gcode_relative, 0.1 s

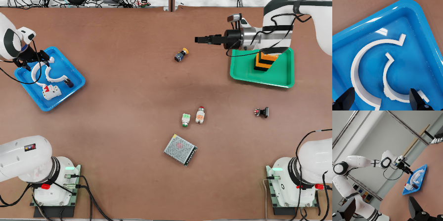R 466 -85 351, -1 100 0, 64 1 -77, 89. L 507 683 87, -1 0 -100, 28 -96 0, 89. Camera -92 23 1037, 36 1 -93, 1 -100 -1

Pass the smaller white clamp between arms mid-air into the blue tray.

G4 P0
